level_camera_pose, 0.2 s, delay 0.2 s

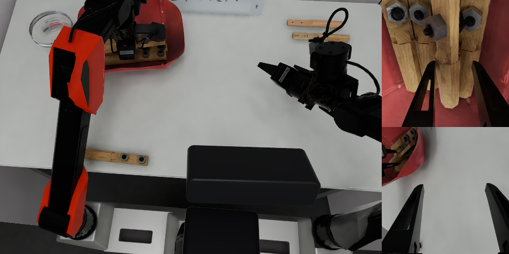R 198 642 384, -51 52 68, 71 71 -1, 60. L -166 735 521, -2 96 26, 7 26 -96, 36. Camera 800, 1 94 35, 100 -1 0
R549661346449552568571571499060 L459684380498596526507526404036

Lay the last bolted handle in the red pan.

R549660346449552568571571499060 L458672376499596529507529405035
